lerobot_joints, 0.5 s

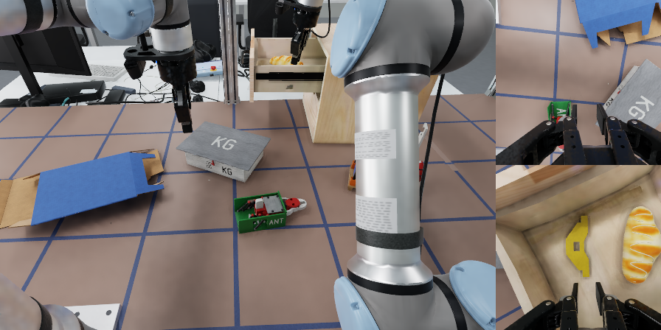R joints 89 -50 46 -92 -84 -62, 793 -225 277, 10 12 -99, 88 -47 3, 26. L joints -107 -88 -101 -81 90 -113, 409 98 279, 0 0 -100, 100 9 0, 30. Camera -168 -14 644, 76 -4 -65, -5 -100 -1
{"right_j1.pos": 89.4, "right_j2.pos": -50.4, "right_j3.pos": 46.3, "right_j4.pos": -91.9, "right_j5.pos": -83.9, "right_j6.pos": -61.8, "right_grip.pos": 29, "left_j1.pos": -107.2, "left_j2.pos": -88.1, "left_j3.pos": -100.8, "left_j4.pos": -80.8, "left_j5.pos": 89.6, "left_j6.pos": -112.9, "left_grip.pos": 33}

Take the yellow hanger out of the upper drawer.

{"right_j1.pos": 89.7, "right_j2.pos": -48.1, "right_j3.pos": 49.6, "right_j4.pos": -95.3, "right_j5.pos": -84.8, "right_j6.pos": -61.5, "right_grip.pos": 30, "left_j1.pos": -107.2, "left_j2.pos": -88.1, "left_j3.pos": -100.8, "left_j4.pos": -80.8, "left_j5.pos": 89.6, "left_j6.pos": -112.9, "left_grip.pos": 34}
